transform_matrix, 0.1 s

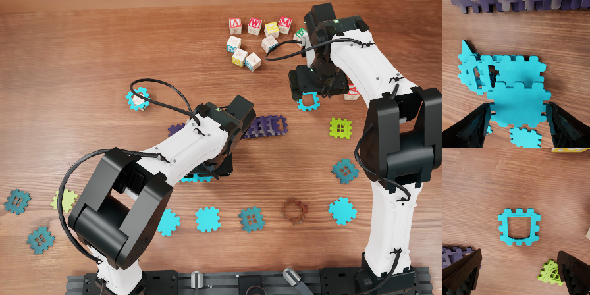R 435 -171 56, 1 0 -100, 9 -100 0, 79. L 255 99 48, -2 23 -97, 6 -97 -23, 52. Camera 34 33 887, 31 2 -95, -2 -100 -3
right matrix: 0.996 0.091 0.009 0.435 0.091 -0.996 0.004 -0.171 0.009 -0.003 -1.000 0.056; gripper: 0.079
left matrix: 0.998 0.058 -0.025 0.255 0.062 -0.971 0.232 0.099 -0.011 -0.233 -0.972 0.048; gripper: 0.052

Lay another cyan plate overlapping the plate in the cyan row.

right matrix: 0.994 0.108 -0.010 0.438 0.108 -0.994 0.001 -0.171 -0.010 -0.003 -1.000 0.029; gripper: 0.080
left matrix: 0.997 0.067 -0.024 0.267 0.071 -0.971 0.227 0.086 -0.008 -0.228 -0.974 0.035; gripper: 0.048
